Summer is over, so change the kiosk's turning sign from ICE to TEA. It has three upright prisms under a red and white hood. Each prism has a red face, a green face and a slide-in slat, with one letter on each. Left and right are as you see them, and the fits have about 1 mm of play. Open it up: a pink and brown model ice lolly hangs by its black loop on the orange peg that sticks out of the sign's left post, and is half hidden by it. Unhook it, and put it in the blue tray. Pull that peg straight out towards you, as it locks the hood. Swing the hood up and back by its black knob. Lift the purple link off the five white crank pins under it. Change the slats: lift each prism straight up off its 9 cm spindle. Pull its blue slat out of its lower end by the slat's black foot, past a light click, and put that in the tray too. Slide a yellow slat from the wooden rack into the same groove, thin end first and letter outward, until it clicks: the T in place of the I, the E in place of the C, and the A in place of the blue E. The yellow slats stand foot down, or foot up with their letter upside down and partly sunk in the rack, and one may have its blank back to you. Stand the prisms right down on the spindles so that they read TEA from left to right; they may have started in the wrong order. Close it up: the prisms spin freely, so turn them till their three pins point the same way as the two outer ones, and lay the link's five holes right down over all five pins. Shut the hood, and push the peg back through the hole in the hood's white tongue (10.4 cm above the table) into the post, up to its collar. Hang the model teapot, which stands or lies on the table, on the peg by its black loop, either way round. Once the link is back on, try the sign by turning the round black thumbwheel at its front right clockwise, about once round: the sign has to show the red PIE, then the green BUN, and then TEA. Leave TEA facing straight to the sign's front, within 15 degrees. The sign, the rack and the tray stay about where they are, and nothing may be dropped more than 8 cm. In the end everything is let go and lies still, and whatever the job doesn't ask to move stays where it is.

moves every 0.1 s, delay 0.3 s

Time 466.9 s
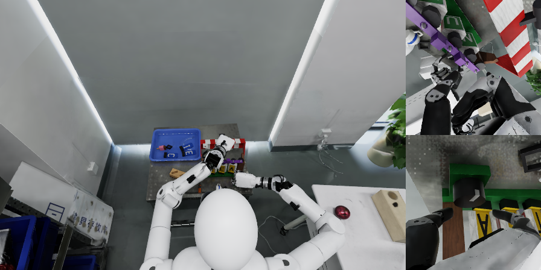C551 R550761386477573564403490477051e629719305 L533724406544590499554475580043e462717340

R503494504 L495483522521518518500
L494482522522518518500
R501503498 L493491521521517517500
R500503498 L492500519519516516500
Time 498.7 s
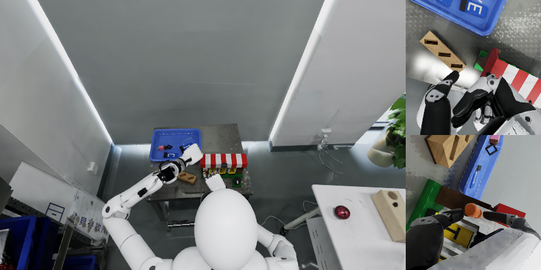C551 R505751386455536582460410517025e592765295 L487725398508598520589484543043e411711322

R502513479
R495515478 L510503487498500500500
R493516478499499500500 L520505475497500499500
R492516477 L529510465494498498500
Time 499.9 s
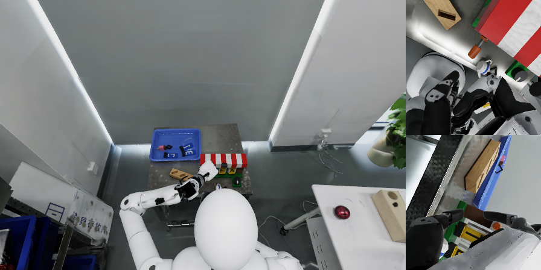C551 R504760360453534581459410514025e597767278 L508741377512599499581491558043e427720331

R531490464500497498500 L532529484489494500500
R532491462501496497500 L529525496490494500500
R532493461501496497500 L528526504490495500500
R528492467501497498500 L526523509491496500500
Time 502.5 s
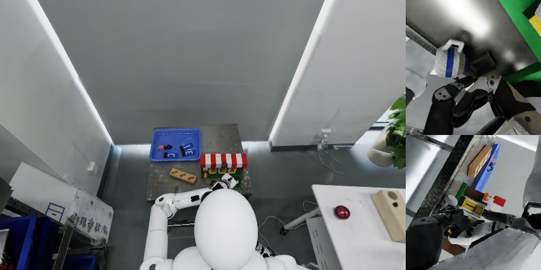C551 R527748331447531579454411505026e625746259 L534774373516593468569512572000e457732334

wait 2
L501494495501500500540
L501487491501500500540
L504479491500495500530
L505476493499489500511
L506480495498485499506
L503486497498481499500
L501496501498483499500
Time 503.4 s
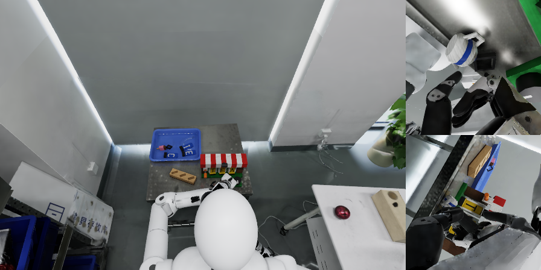C551 R527748331447531579454411505026e625746259 L533769370518593468564513576036e458730336

L501502505498487499500
L500509513497488499500
L503511519498489499500
L504511521499491499500
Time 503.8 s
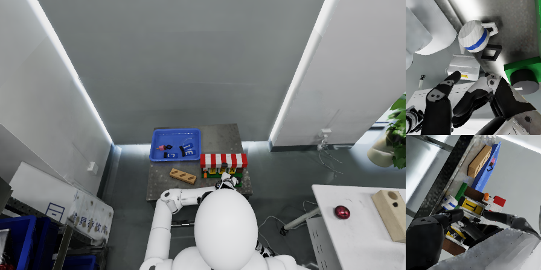C551 R527748331447531579454411505026e625746259 L534765369528591470543515589038e464725337

L505510519499493499500
L504505510499496499500
L503501502
L502500500
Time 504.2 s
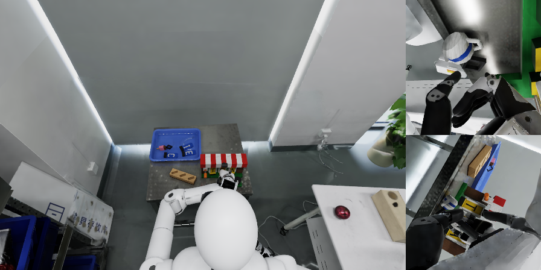C551 R527748331447531579454411505026e625746259 L534769377533590473530517594038e468726337

hold
hold
L502499499
hold
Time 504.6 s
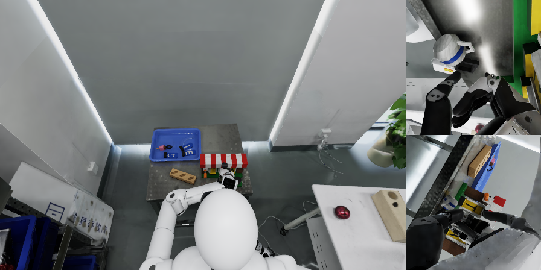C551 R527748331447531579454411505026e625746259 L534770379534590473528518594038e469726336

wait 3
L499500498500505498505
L499500496499510496505
L496502496498511495500
L496501496498511495500
L495501495498511495500
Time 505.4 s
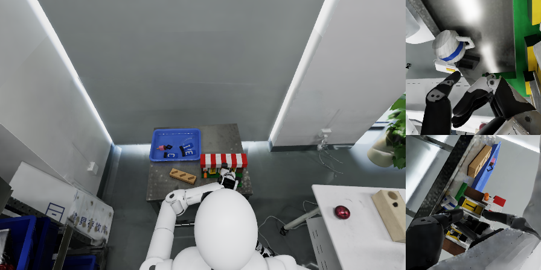C551 R527748331447531579454411505026e625746259 L536769378534589471534517593039e468727336

L496501496498510495500
L496506497499506497500
L496510498499503499500
L497512497
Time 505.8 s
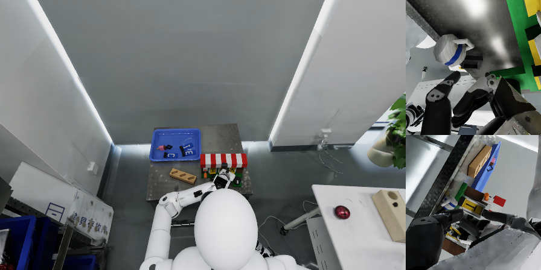C551 R527748331447531579454411505026e625746259 L535769376535586463550516585039e461732335

L497512499
L497508500
L497505500
L498502500
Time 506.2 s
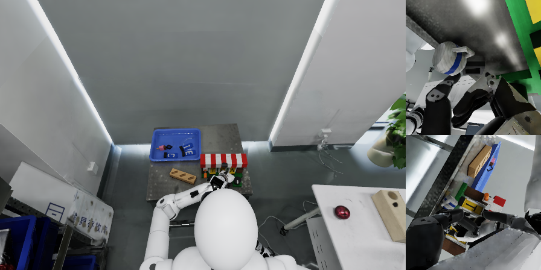C551 R527748331447531579454411505026e625746259 L534772375535585460554516582039e459735333

L498502500
L498502500
L498502500
hold
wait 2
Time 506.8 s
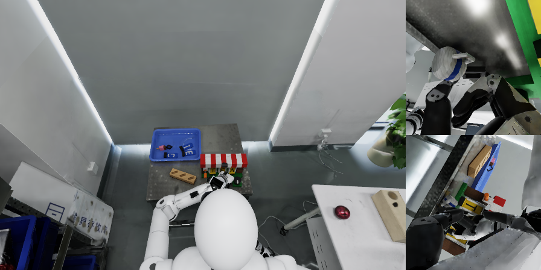C551 R527748331447531579454411505026e625746259 L534774375535585460554516582039e458736333

L498501501500500500496
L498502502
L498502502
L498502502
L498502502
L498502502
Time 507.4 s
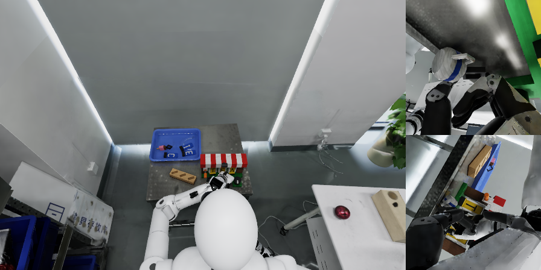C551 R527748331447531579454411505026e625746259 L534774375535585460555516582039e458736333

L498502502
L498502502500499500493
L498502502500499500493
L498501501
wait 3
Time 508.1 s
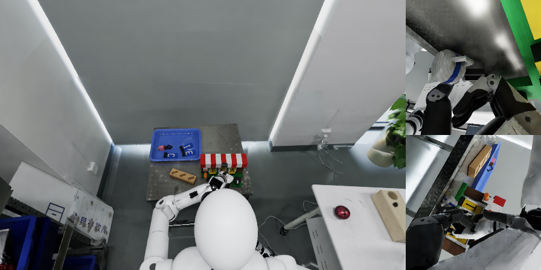C551 R527748331447531579454411505026e625746259 L533774375535585461554516582035e458736332

L500500500500500500494
L500500500500500500494
hold
hold
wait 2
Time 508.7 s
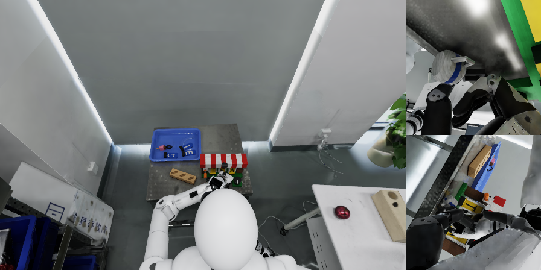C551 R527748331447531579454411505026e625746259 L533774375535585460554516583032e458736332

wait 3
L499490499
L499481498
L499480500504499497500
L498485501507498494500
L495491500513495489500
L494492500517492485500
L491494497521491482500
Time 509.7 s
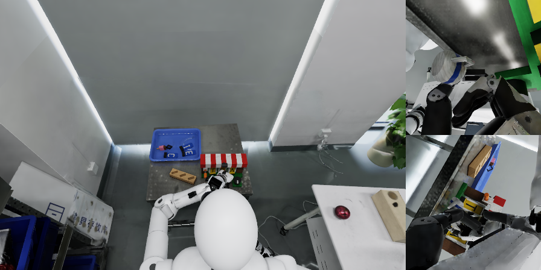C551 R527748331447531579454411505026e625746259 L533769375538585464554512584032e456735332

L491494496524490480500e481556448
L490497494524490479500e489563433
L491500492522490478500
L492500493521491480500
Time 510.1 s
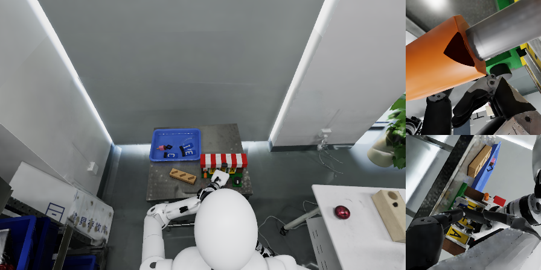C551 R527748331447531579454411505026e625746259 L530763377560580495541474587032e447746323

L491500495519491482500e510535429
L491501497515492485500e515527437
L490503497511493486500
L486501499513494487500
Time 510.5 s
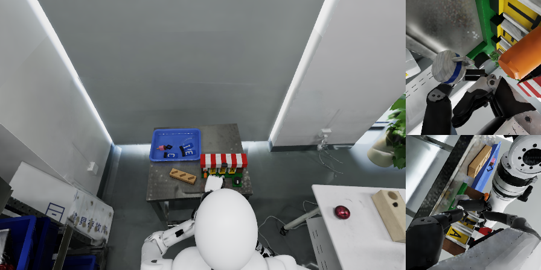C551 R527748331447531579454411505026e625746259 L527759376578555530517435574032e445766298

L482500499514493487500
L475500499517491484500
L470497500521491481500
L469497502519491482500
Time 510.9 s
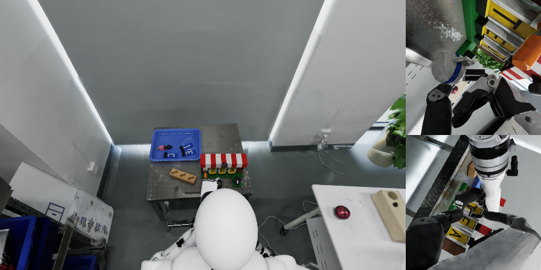C551 R527748331447531579454411505026e625746259 L522758375583529548496419558032e449773279

L471493504517491484500
L477490505514493487500
L481490506512494490500
L490492504507497494500
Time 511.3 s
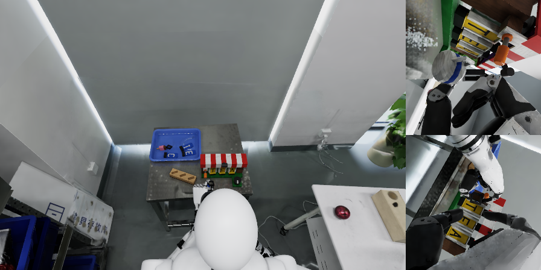C551 R527748331447531579454411505026e625746259 L510756375579493561469410530032e453774271

L497496502502499498500
L500498501
L500498501
L500498501
